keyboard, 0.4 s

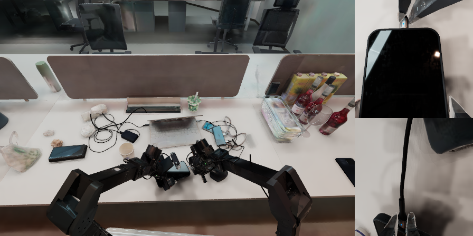R 76 771 401, -35 88 31, 36 44 -83, 10. L -22 770 362, 55 80 24, 41 0 -91, 82. Camera 815, 1 73 69, 100 -1 0

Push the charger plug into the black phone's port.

R> d2 w2 e1 x10 L> f1 s2 x41
